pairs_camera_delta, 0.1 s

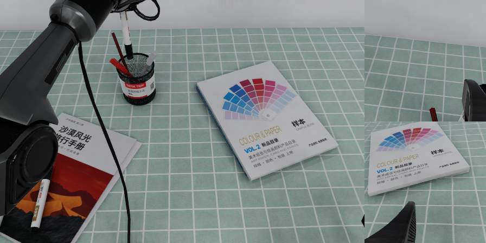R 323 143 440, -15 -49 86, 99 -3 15, 100. L -125 -248 616, -9 -26 96, 99 -12 6, 14. Camera 569, 0 -62 -79

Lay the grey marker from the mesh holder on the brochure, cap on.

R: position x=+0 y=+0 z=+0 | L: position x=+0 y=-1 z=-2 rotation rx=+0.2 ry=-0.1 rz=+0.1 grip=-14
